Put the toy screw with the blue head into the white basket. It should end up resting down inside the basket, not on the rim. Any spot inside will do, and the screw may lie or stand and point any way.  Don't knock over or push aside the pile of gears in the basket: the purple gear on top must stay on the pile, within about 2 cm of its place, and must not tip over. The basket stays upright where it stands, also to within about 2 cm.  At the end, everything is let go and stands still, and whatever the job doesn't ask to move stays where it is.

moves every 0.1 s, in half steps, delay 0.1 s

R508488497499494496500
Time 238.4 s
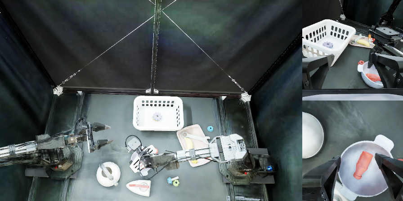C563 R489785311461588526569510571064 L461752331596517524472525593063

R514478492501490492500
R539450479502478483500
R558424464500468477500
R593418441497454470500
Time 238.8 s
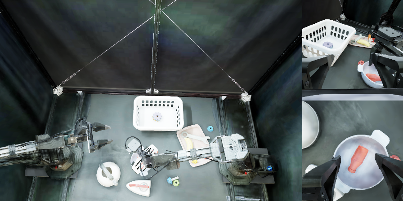C563 R494783310467591524562502578064 L461752331596517524472525593063

R621430425495444464500
R638464417493440463500
R642488417490438463500
R625520427489444468500
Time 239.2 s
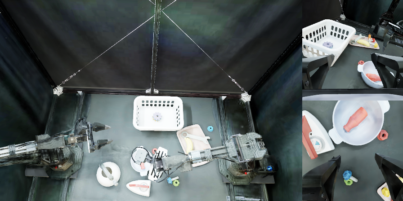C563 R517775296485598512525492596064 L461752331596517524472525593063

R608536437487450472500
R578546454489460478500
R555550467490468483500
R532538479492480489500
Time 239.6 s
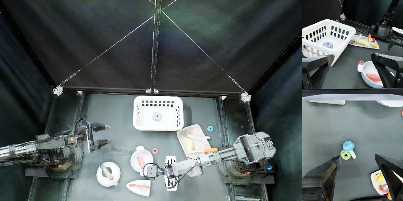C563 R532783288497600504497496600064 L461752331596517524472525593063

R520530487494486492500
R511520492496494495500
R506512495
R503508498
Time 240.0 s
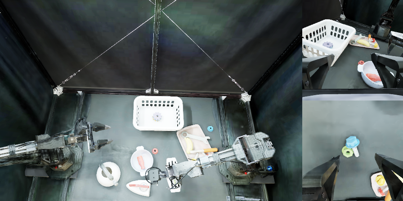C563 R534786287500600502491498600064 L461752331596517524472525593063

R503504498
R503504498
R502504496
R502504499
hold
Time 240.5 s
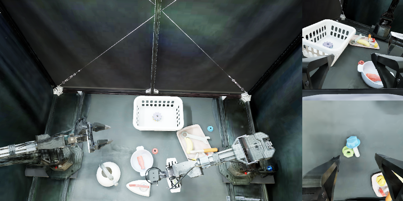C563 R534786287500600501491499600064 L461752331596517524472525593063

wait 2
R496510495
R494522492
R489540488
R489552486
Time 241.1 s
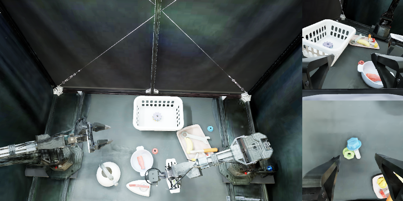C563 R534789286501600501491499600064 L461752331596517524472525593063

R493554490
R496548495
R498532497
R499522498
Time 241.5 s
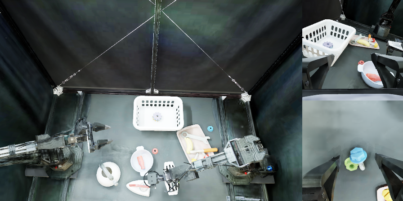C563 R533799285501600501490499600064 L461752331596517524472525593063

R502510499
hold
hold
hold
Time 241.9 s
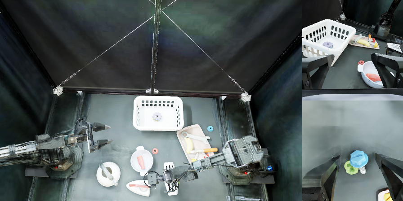C563 R533800285501600501491499600064 L461752331596517524472525593063

hold
R499498498500500500460
R500498500500500500460
R499498498500500500460
R499498498500500500468
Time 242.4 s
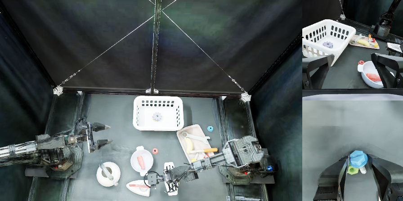C563 R533800284501600501491499600032 L461752331596517524472525593063

R499498498500500500469
R497498500500500500469
R497486500
R496474501
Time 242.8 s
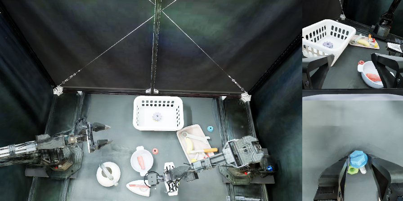C563 R533800284502600501491499600032 L461752331596517524472525593063

R494444509
R489412516
R489384546499502508490
R488372574499504508490
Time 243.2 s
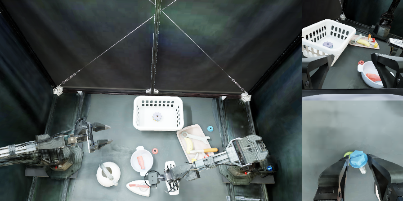C563 R534789286503600502490499599032 L461752331596517524472525593063

R487376607499506508490
R489386623500506507490
R491402636499506508490
R491412642500508510490
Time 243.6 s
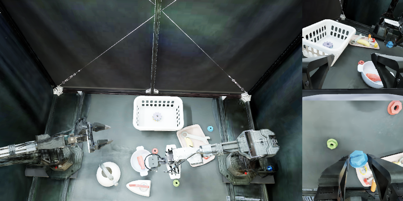C563 R533771305501600501491499600032 L461752331596517524472525593063

R492428650500508510490
R493436655500508510490
R495450658502508509490
R494462659500508507490
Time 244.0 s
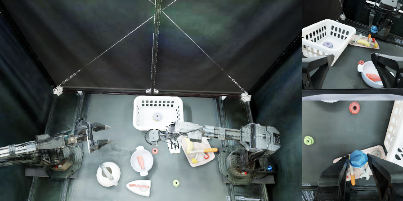C563 R533761331497600501495498600032 L461752331596517524472525593063

R494480656499506506490
R496492652499506506490
R497502637499506506490
R497508620499506506490
